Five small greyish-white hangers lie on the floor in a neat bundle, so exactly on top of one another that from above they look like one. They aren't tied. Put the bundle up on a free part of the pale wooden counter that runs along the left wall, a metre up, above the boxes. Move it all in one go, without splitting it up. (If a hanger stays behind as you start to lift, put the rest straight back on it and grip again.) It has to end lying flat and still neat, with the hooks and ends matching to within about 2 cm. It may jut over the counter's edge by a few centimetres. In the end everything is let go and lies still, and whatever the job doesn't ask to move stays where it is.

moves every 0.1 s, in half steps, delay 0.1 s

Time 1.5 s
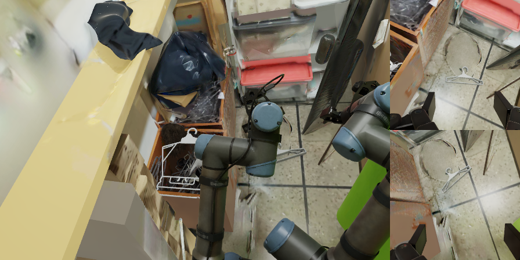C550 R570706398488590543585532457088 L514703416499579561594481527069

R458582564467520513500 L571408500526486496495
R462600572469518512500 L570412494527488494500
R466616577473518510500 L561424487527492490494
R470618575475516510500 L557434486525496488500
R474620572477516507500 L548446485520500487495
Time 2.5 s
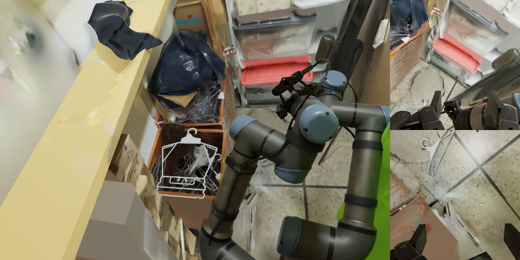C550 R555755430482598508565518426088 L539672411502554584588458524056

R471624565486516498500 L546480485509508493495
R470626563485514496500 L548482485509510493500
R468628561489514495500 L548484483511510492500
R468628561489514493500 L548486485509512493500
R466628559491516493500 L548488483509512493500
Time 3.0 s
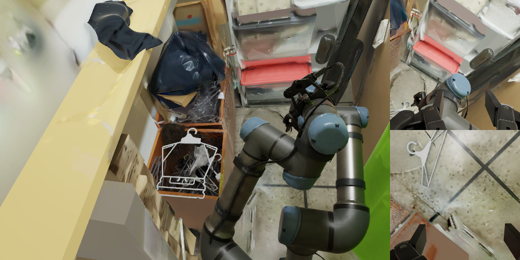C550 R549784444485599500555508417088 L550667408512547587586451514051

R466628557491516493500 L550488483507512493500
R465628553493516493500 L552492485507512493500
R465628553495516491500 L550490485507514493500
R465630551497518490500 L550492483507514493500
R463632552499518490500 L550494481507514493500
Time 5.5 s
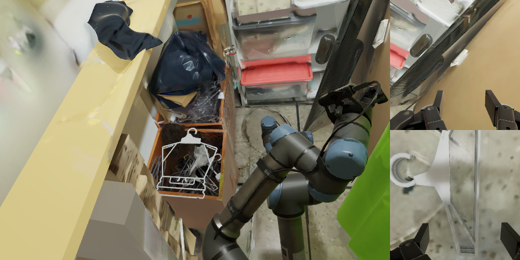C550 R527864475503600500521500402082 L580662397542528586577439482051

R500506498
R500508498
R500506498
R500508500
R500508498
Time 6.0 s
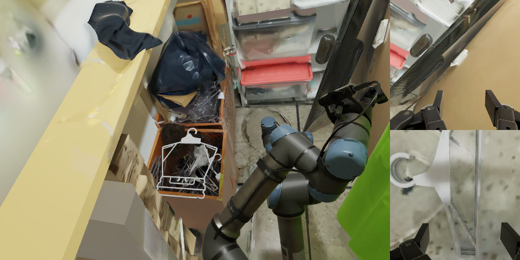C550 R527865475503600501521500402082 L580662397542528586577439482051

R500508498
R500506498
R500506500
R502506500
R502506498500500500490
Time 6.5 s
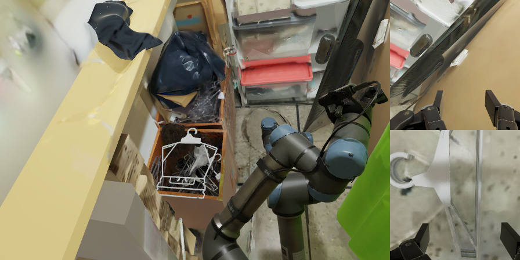C550 R527866475503600500521500402082 L580662397542528586577439482051

R502506498500500500490
R502506498500500500491
R500506500
R502506500
R502508500
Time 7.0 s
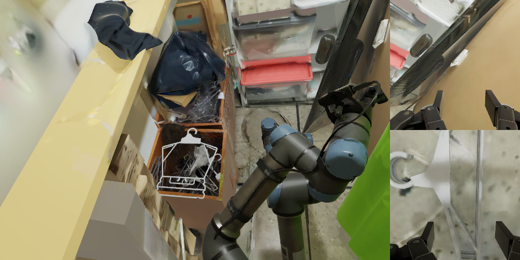C550 R527868475503600501521500402072 L580662397542528586577439482051

R502506500
R502508498
R502506498
R502508498
R502506500
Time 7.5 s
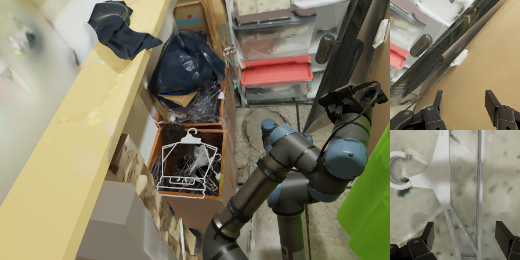C550 R527869475503600501521500402072 L580662397542528586577439482051

R502508500
R502506500
R502506500
R502506498
R502508498
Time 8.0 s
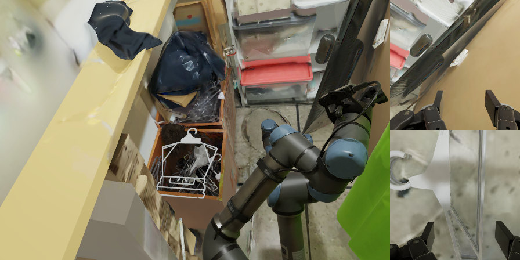C550 R527870475503600501521500402072 L580662397542528586577439482051

R502508498
R502506500
R502506500500502500490
R502506500500502500490
R502506500500500500490
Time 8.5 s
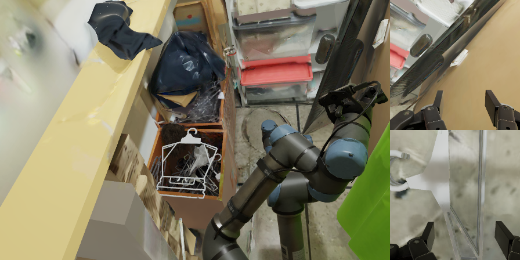C550 R527871475503600501521500402066 L580662397542528586577439482051

R502508498
R502508498
R502508498
R502506500
R502506500
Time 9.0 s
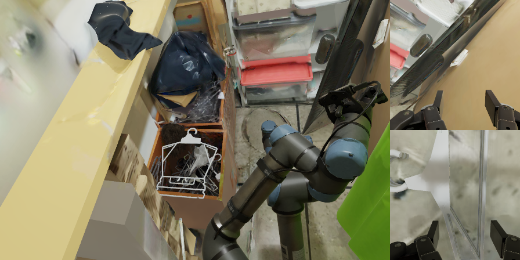C550 R527872475503600501521500402061 L580662397542528586577439482051

R502506500
R500506500
R500506498
R502508498
R502508498
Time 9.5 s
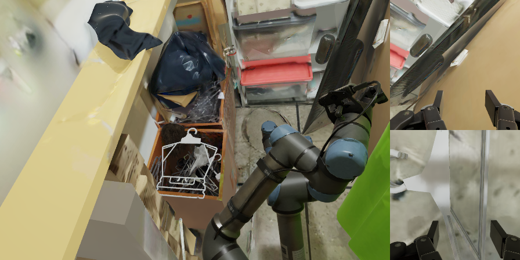C550 R527874475503600501521500402061 L580662397542528586577439482051

R500508500
R500506498
R500506498
R502506500500502500492
R502506500500502500492
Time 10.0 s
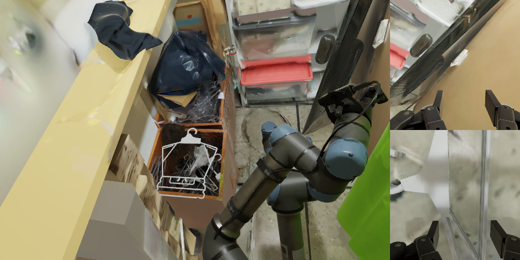C550 R527875475503600501521500402061 L580662397542528586577439482051

R500506498500500500493
R500506498
R502508498
R502508498
R500506498
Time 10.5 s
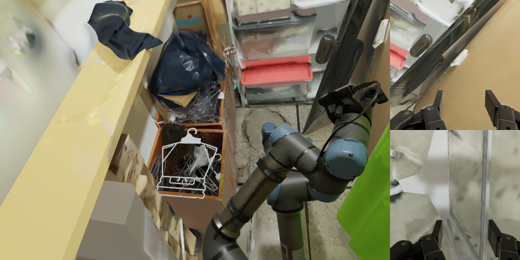C550 R527876475503600501521500402053 L580662397542528586577439482051

R500506500
R500506500
R502506500
R502504500
R500504500
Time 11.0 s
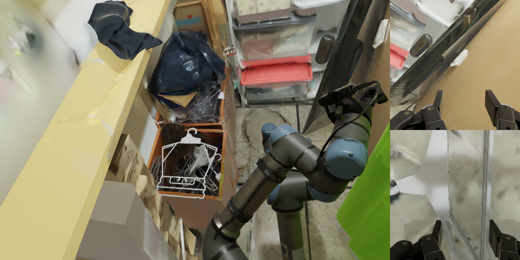C550 R527877475503600501521500402053 L580662397542528586577439482051

R500504498
hold
hold
hold
hold
R502500500500500500460
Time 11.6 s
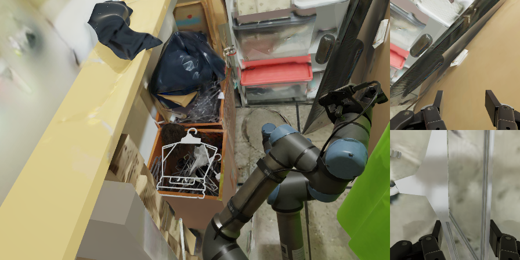C550 R527878475503600501521500402053 L580662397543528586577439482051

R502500500500500500460
R500500500500500500460
R500500500500500500460
R500500500500500500460
R500500500500500500460
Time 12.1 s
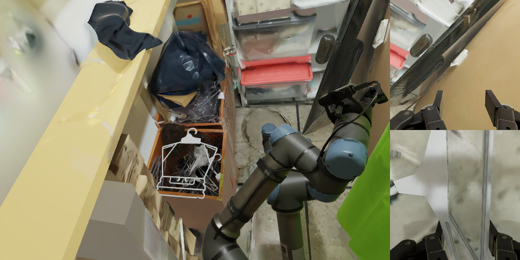C550 R527878475503600501521500402048 L580662397543528586577439482051

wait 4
R500494500
R500488500
R500474500
R500462502
R501454504
R501452504
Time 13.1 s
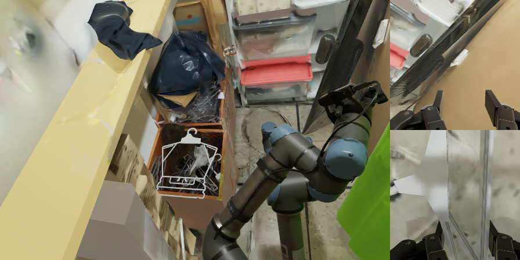C550 R527874474503600500521500402048 L580662397543528586577439482051

R501458504
R500466502
R500480502
R500488502
R500494502
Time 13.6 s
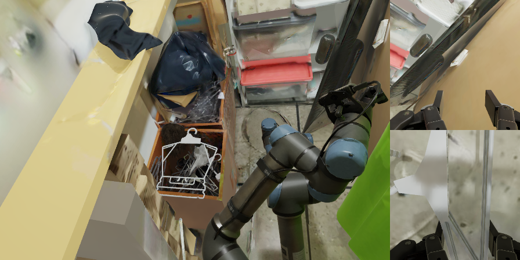C550 R527867474503600500521500402048 L580662397543528586577439482051

R500496502
R500496502
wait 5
R502482498500498500490 L498498500
R503464495498494500490 L496494503502498498500
R507434489498488500490 L493486505503498495500
R510418484498486500490 L491480507505498493500
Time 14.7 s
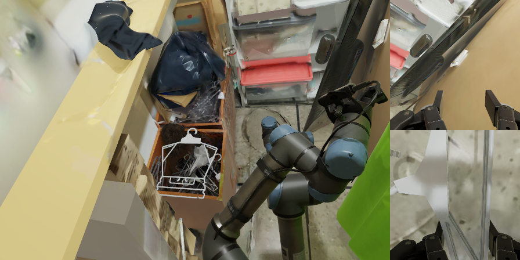C550 R527862474503600500524500403048 L580661397542527586577439482051

R513390476500480500490 L489476508505498493500
R514374472500478500490 L485470508507496491500
R516360468502474500490 L483466508507496489500
R517362465502476502490 L483468510509496489500
R519362463502476502490 L483468510509496489500
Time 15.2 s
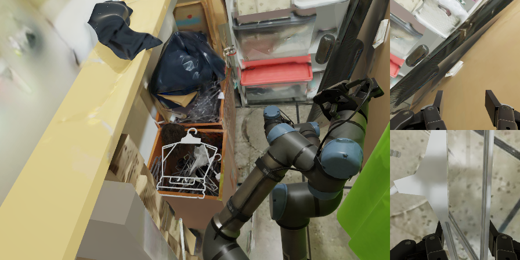C550 R531835468503600501540500408048 L577655399542520588573434481051

R521364461502476502490 L483468510509496491500
R522364458505476503490 L481468511507498491500
R524366456505476503490 L484468512507498489500
R526368454507478505490 L484468512509498489500
R528370454507478505490 L481466511509498489500
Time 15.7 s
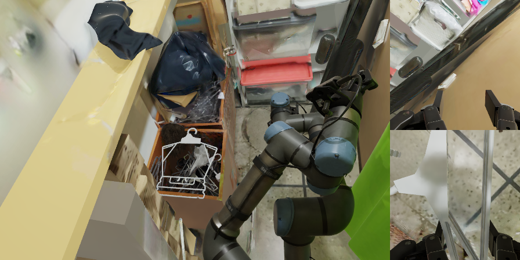C550 R536804459500600505556504418048 L573648401541511590568430478051

R531370449507480507490 L482468513509500489500
R533370447507480507490 L482470513509500489500
R534374443509482507490 L478466513508500487500
R534376441509482507490 L480470515509500489500
R536378438511482507490 L478468517509502489500
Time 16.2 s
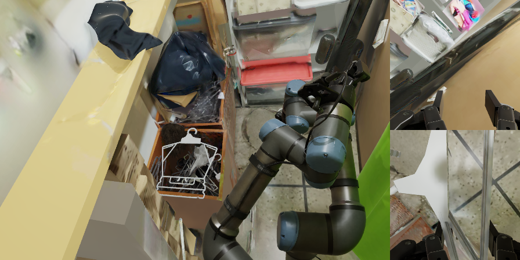C550 R543773447493599511568512428048 L570641405541501591561426473051

R536378436511480507490 L478468517511502488500
R537380434513480506490 L478470519511502488500
R537380432513480506490 L479470521510504486500
R537382430515480504490 L477472521510506486500
R536382428516480502490 L477472521510508486500
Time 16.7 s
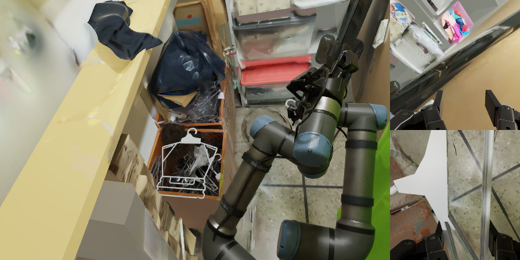C550 R552745432486597519578522442048 L565634409543490590553422466051

R536384426520478499490 L479478521512508488500
R536386426522478497490 L479480521514510488500
R536386426523474493490 L478490519514514488500
R538386426525474488490 L478494517514518488500
R541394432526470482490 L481508511515522490500
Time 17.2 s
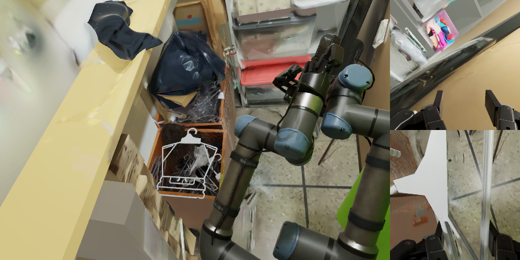C550 R561717415484593533588528461048 L560630414549476584541422454051

R542404440528470480490 L481518507515522490500
R544420455525470476490 L479534495513524492500
R545430463525470476490 L478544489511526494500
R545442476521470475490 L479556477510528497500
R546448481521470475490 L478564473508528497500
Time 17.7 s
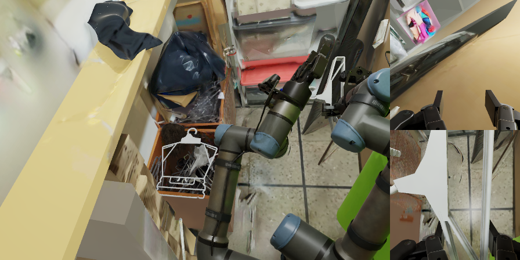C550 R571697403490587548598517489048 L556637415563465570526425439051

R547456491518468473490 L477574465506526499500
R548462495518468473490 L478580461504526499500
R540466498518466473490 L481586454502524502500
R536470499516466473490 L485588454501524504500
R526472498516464471490 L489592453497524506500
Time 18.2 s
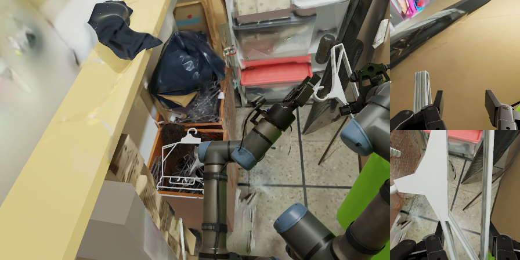C550 R581687400495580560599495516048 L552655406576462553512428432051

R520472499516464470490 L493594452495524507500
R510478501513466474490 L498586456495520507500
R504482499511470478490 L499574464495516507500
R500488500508478485490 L500554474497512506500
R500492500506484487490 L501542480497508506500
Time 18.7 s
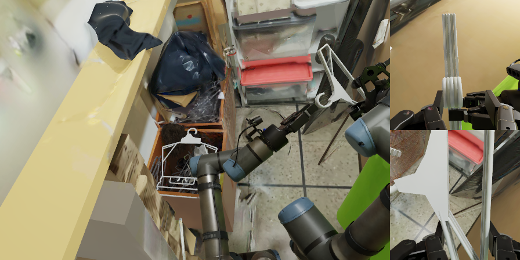C550 R583681400494574567587471539048 L551674397585468541505426433051

R500496502503492494490 L501522490
L499510496
hold
hold
hold
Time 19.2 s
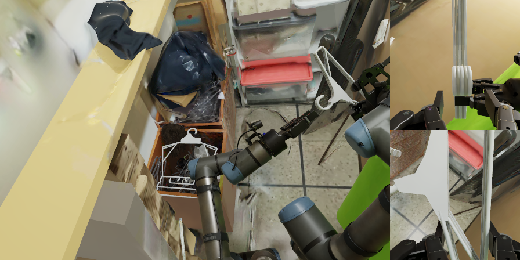C550 R583680400494573568584467543048 L551678395587471540505425434051

L506498503
L515496508
L524494513
L528492514
L526490513502500498500
L524490511
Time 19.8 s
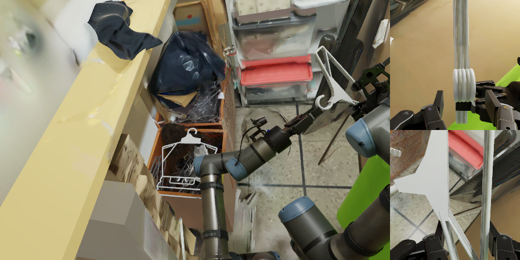C550 R584680400494573568584467543048 L555677397587470540505425434051

L515492508
L510494503
L504498501500500500460
L502498500500500500460
L500498500500500500460
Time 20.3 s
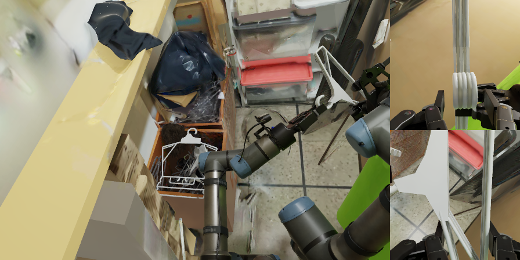C550 R584680400494573568584467543048 L558676399587470540504425434041

L500498500500500500466
L500498498500500500474
L500498498500500500474
L500500498500500500474
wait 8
R500500498500500500536
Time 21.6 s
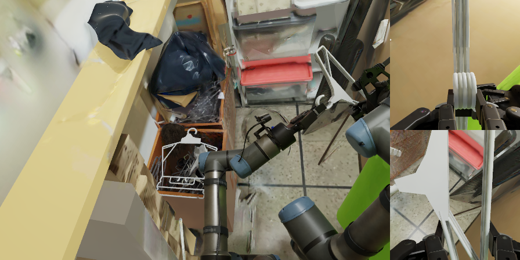C550 R584680400494573568584467543047 L558676399587470540504425434025

R500500498500500500536 L500500500
R500498498500500500536
R500496498500500500528
R499492494500500500516 L501506506
R501488490 L499510510
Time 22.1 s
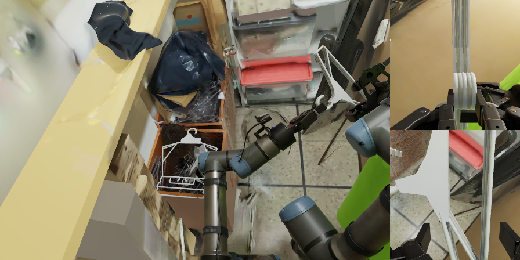C550 R583680400494573568584467543081 L558676398587470540504425434025

R502484486 L500514514
R502484486 L498514514
R502488488 L490502516502494498490
R503494492500500498500 L482488517505488495490
R505498493499502496500 L467466521511478490490
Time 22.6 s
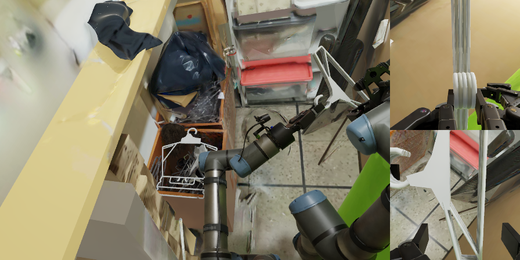C550 R584677397494573568584467543083 L557677401586469541505426433025

R505498495499502494500 L457452522514472488490
R507496493499500492500 L435430523518462483490
R509498493499498492500 L420416521519456479490
R509498493499498492500 L405404515519452475490
R509502495499500494500 L400404510516450473490
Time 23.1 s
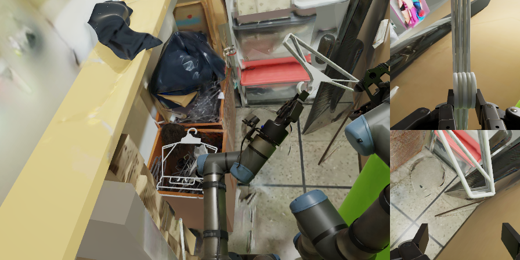C550 R585676396497574568582463543083 L543663406567453557515434427025

R510500497499498494500 L393402501512452472490
R510502497499498494500 L386402496510452470490
R510502497499498494500 L382404490508454469490
R510504497499498496500 L379408487507454467490
R510502497499498496500 L376414479505456465490
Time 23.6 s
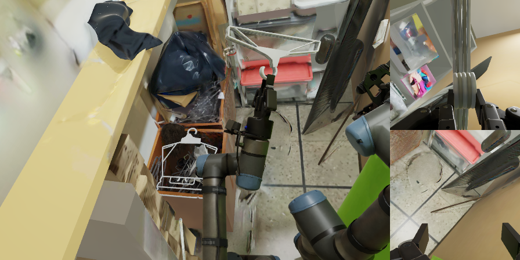C550 R587677395500574567580460545083 L517641406528435571528435429025

R510502499 L374418477503458465490
R508502499499498496500 L373426473499458464490
R506502499 L371430472497458464490
R504502499 L370438464495458462490
R504502499 L369444462494460460490
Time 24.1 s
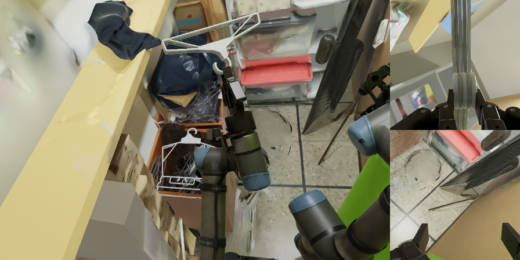C550 R589677395501574567578458546083 L487623399483433572531427439025

R504504499500502502500 L371452455494460460490
R502504500501504504500 L372458453494460460490
R500502502501506508500 L375466445495456462490
R498502502499506510500 L377472442495454464490
R498504502500508512500 L385482439492450473490
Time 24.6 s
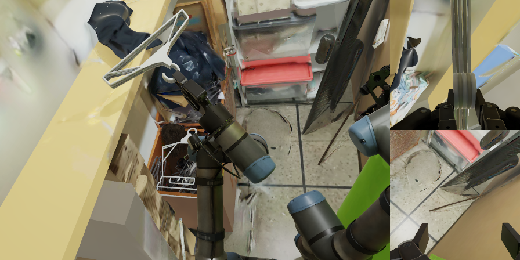C550 R590678395500574567581460544083 L457612387441448561524416452025

R498504502500508514500 L390486437489448479490
R496506503502510514500 L405496441482448488490
R496504503502508516500 L414502445479448493490
R496504503502508514500 L436510460476456499490
R496502503500506512500 L452512472476464501490
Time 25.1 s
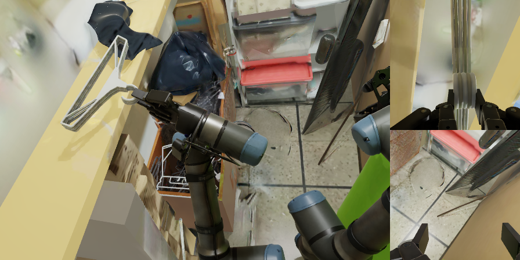C550 R589679395496573568587470538083 L434610373415462536529408473025

R498504502499504508500 L472512486478476501490
R498502502501502506500 L478508489482482501490
L489504495490492499490
L494502501
hold
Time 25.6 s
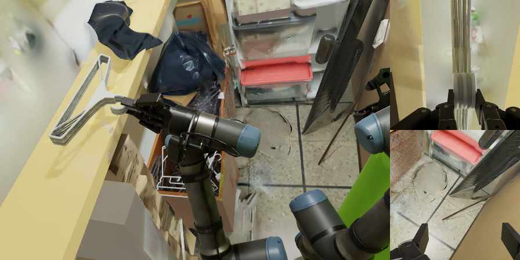C550 R589680396494573568590474536083 L428612369410466527533406490024

hold
hold
L496504503499498496490
L492506501497498490490
L484510500496496482490
L480514499493496477490
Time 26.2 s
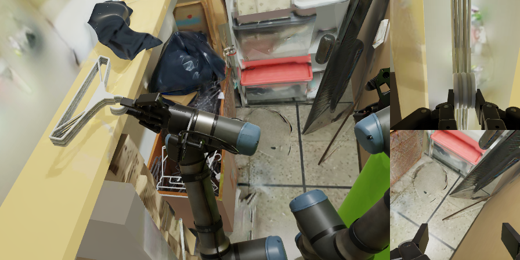C550 R589680396494573568590474536083 L427613370408470526529405492024

L475518497494494471490
L476522499492494469490
L479520497494496473490
L481520497495496478490
L487516496498498486490
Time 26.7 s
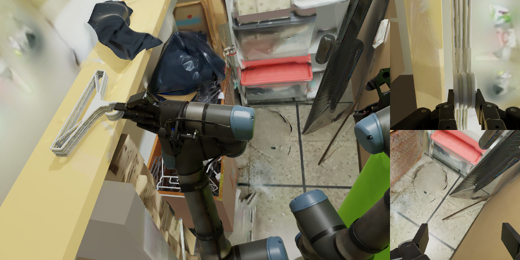C550 R589680396494573568590474536083 L422617370403492524508400499024

L492512497499498492490
L497506496
hold
hold
hold
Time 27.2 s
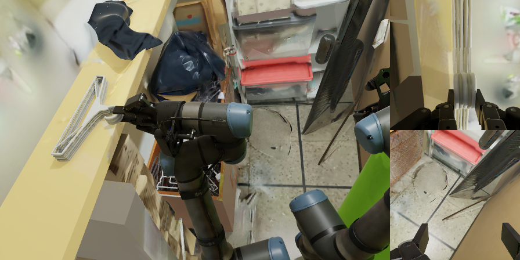C550 R589680396494573568590474536083 L421619369403497523503400499024

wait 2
L500500500500500500520
L502500500500500500520
L502500500500500500520
L502500500500500500512
L508500501500504500500
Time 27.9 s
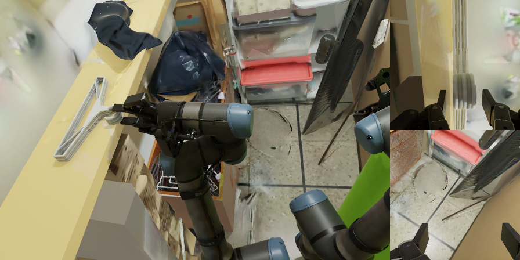C550 R589680396494573568590474536083 L421619369403497523503400499044

L516500500500508500500
L530500498500514502500
L540500494500518502500
L542500494503520504500
L537500493502518502500
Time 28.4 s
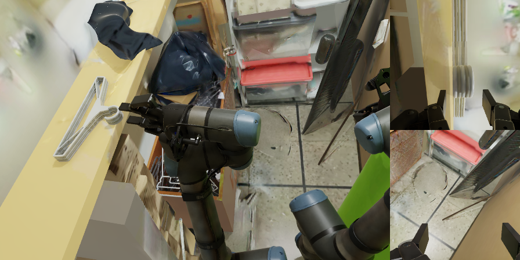C550 R589680396494573568590474536083 L427619369405496532504400499044

L525500494500512502500
L518500496500508500500
L508500497
hold
hold
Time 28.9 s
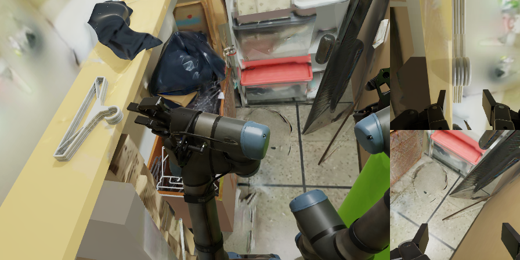C550 R589680396494573568590474536083 L431619368408495539504400498044

hold
hold
hold
hold
hold
